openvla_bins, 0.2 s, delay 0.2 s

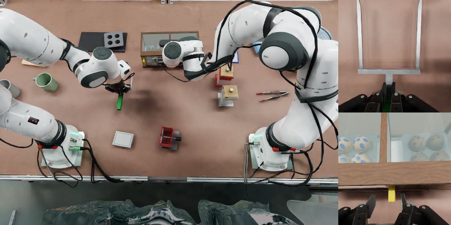R 11 -279 1141, 0 -9 100, 100 -2 0, 50. L -267 -106 1101, -1 35 94, 100 3 1, 12. Camera 1034, -1 -36 -93

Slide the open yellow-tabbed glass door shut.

128 128 128 128 128 128 142 125 126 132 128 128 127 0
